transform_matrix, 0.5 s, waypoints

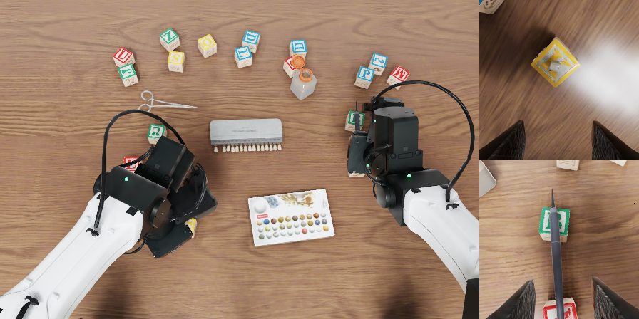R 369 -223 86, 65 -4 -76, -6 -100 0, 39. L 205 139 85, 5 -8 -100, -83 -55 0, 44. Camera 21 36 910, 35 -2 -93, -1 -100 2
right matrix: 0.760 -0.061 0.646 0.369 -0.047 -0.998 -0.039 -0.223 0.648 -0.001 -0.762 0.086; gripper: 0.039
left matrix: 0.550 -0.834 0.048 0.205 -0.830 -0.552 -0.076 0.139 0.090 0.002 -0.996 0.085; gripper: 0.044

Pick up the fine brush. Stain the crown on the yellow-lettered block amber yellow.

right matrix: 0.735 -0.027 0.677 0.405 -0.034 -0.999 -0.003 -0.221 0.677 -0.021 -0.736 0.085; gripper: 0.038
left matrix: 0.544 -0.835 0.083 0.229 -0.830 -0.550 -0.095 0.118 0.125 -0.017 -0.992 0.084; gripper: 0.043
